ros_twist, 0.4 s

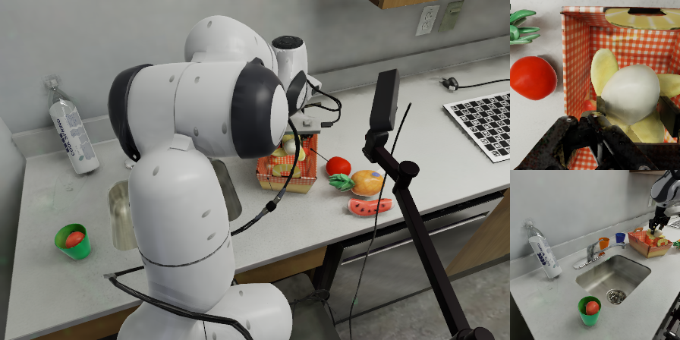R 486 -379 154, 7 -14 -99, 43 90 -10, 55. Camera -202 0 881, 63 -24 -73, -36 -93 0

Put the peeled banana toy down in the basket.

twist: {linear: {x: -0.001, y: 0.002, z: -0.139}, angular: {x: -0.01, y: -0.01, z: 0.00}}
gripper: {position: 0.015}
